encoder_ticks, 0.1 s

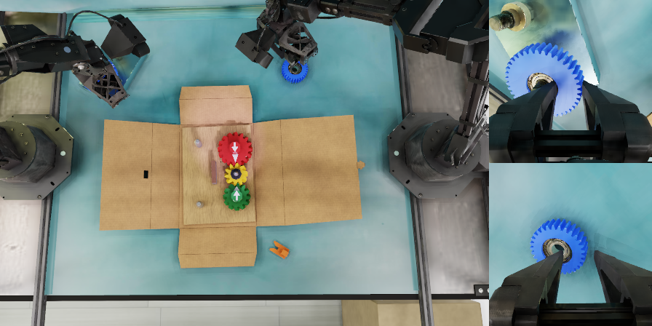R joints -37 29 1 2 73 -81, 243 -140 35, -16 -16 -97, 72 66 -23, 32. L joints 32 -10 47 15 55 -18, 166 286 72, 17 14 -97, -74 -64 -22, 24. Camera -160 -29 823, 18 0 -98, 0 -100 0
1622,2377,2063,2073,2877,1123,32,2411,1936,2579,2220,2673,1847,24

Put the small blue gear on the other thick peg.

1622,2375,2069,2073,2868,1124,32,2411,1936,2579,2220,2673,1847,0
